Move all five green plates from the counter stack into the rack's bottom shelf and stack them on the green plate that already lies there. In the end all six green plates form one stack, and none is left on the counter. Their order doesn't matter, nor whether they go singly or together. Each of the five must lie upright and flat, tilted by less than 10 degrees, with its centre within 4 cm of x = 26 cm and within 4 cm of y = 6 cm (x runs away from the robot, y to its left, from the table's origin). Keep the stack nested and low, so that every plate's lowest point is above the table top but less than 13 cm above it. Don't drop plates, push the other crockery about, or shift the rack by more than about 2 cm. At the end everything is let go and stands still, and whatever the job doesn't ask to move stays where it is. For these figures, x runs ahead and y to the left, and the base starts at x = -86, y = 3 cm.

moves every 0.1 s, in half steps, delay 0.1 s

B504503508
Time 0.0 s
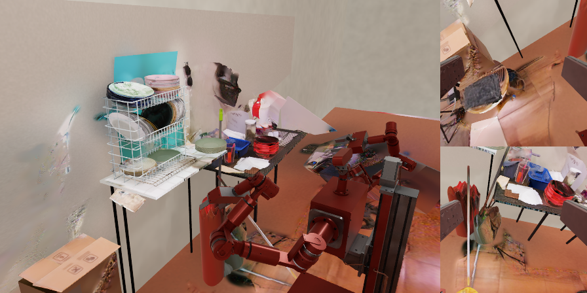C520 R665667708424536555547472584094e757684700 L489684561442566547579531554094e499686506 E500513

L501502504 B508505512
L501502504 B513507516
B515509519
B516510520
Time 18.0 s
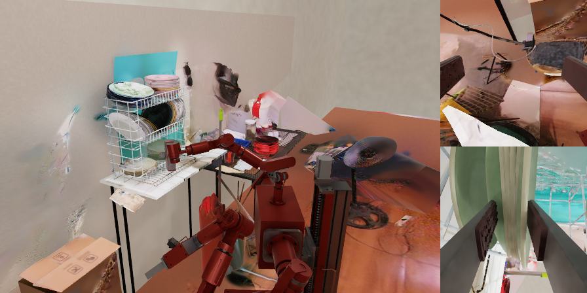C520 R418678709472522593494403522031e502645660 L450684463426566508536531588094e488686423 E440515

R497510501495500497488
R495506504495500497495
R493506505
R491508504496500500500
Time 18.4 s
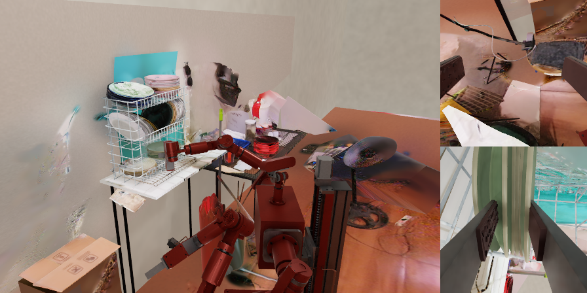C520 R417678709472525593493403524026e501647660 L450684463426566508536531588094e488686423 E440515

R491510504494500499500
R495512504493500496500
R499516502490500497500
R499520502489500496500
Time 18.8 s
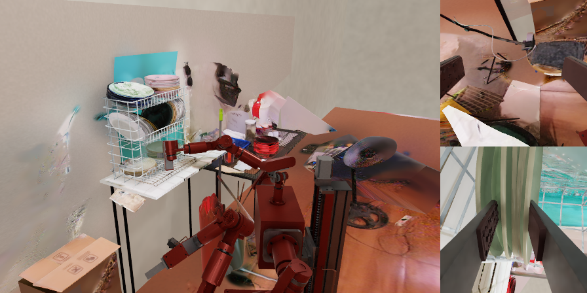C520 R416681710472530591492405529025e500648660 L450684463426566508536531588094e488686423 E440515

R500520500489500496500
R503518499488500498500
R502518501489500496500
R502514501490500497500
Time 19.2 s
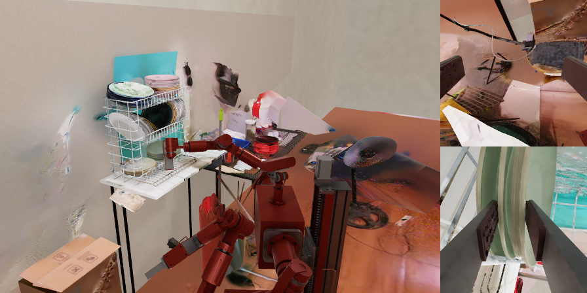C520 R416684710473539588489408538025e500648662 L450684463426566508536531588094e488686423 E440515

R503514499492500498500
R503510499
R500504500
hold
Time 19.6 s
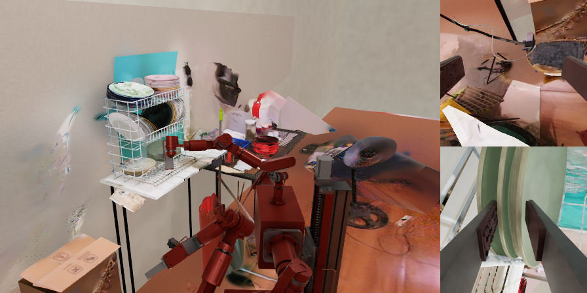C520 R417685710474541587489409540025e500648663 L450684463426566508536531588094e488686423 E440515

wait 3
R500500500500500500505
R499498502500500500505
R499496502498500499508
R500492504500500500506
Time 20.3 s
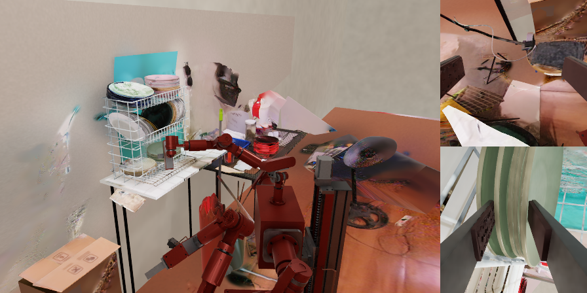C520 R417685710474542587488409540035e500648663 L450684463426566508536531588094e488686423 E440515

R498492504500500500508
R499492502500500500507
R502494496
R503494490
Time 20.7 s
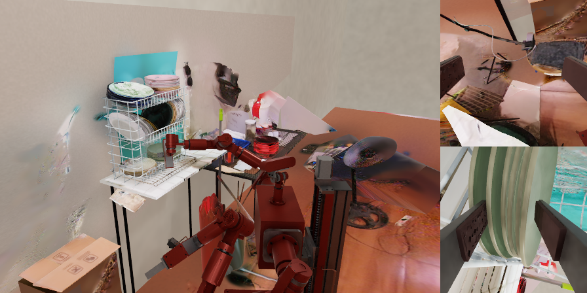C520 R416684711474542587488409541043e500648663 L450684463426566508536531588094e488686423 E440515

R502494488
R503494486
R506494485
R506492485
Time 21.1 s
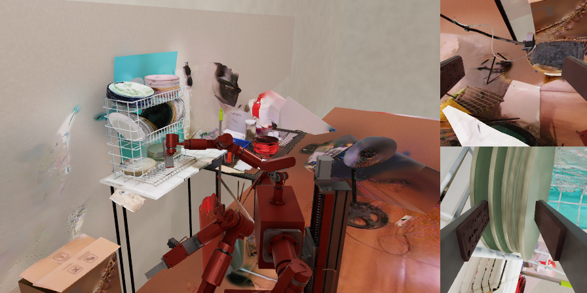C520 R418682709474542587489409540043e501647661 L450684463426566508536531588094e488686423 E440515

R506488481
R506490476
R511482463
R515474451
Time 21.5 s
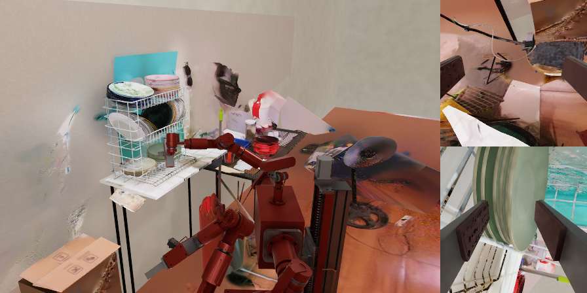C520 R420678701474541587489409540043e502645657 L450684463426566508536531588094e488686423 E440515

R515474444500498500509
R517476441500500500510
R515478447500500500515
R515482451500500500513
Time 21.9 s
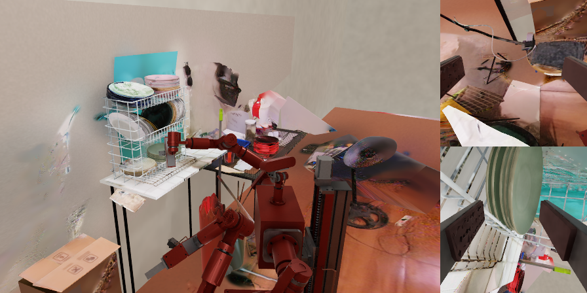C520 R423673690474541587488409540064e504643651 L450684463426566508536531588094e488686423 E440515

R511488467499500502508
R505494478500500500505
R503496490
hold
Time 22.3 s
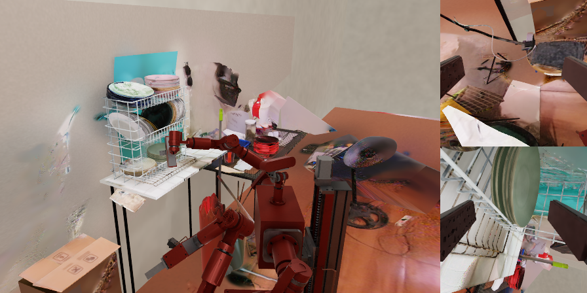C520 R425671686474541587489409540070e505643648 L450684463426566508536531588094e488686423 E440515

hold
hold
hold
hold
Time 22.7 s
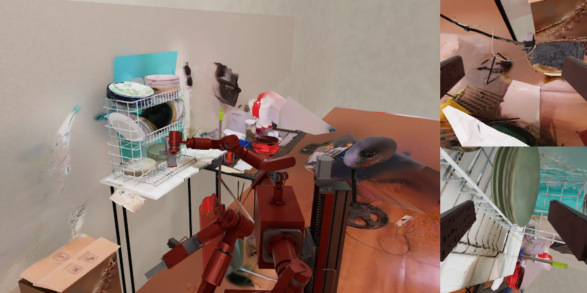C520 R425671686474541587489409540070e505643647 L450684463426566508536531588094e488686423 E440515

hold
hold
hold
hold
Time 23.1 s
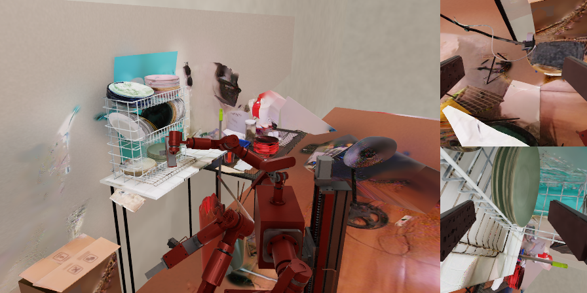C520 R425671686474541587489409540070e505643647 L450684463426566508536531588094e488686423 E440515

hold
hold
hold
hold
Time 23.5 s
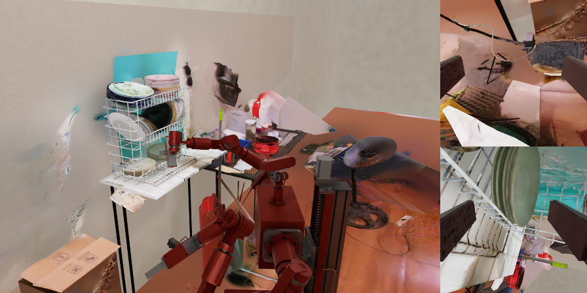C520 R425671686474541587489409540070e505643647 L450684463426566508536531588094e488686423 E440515

done
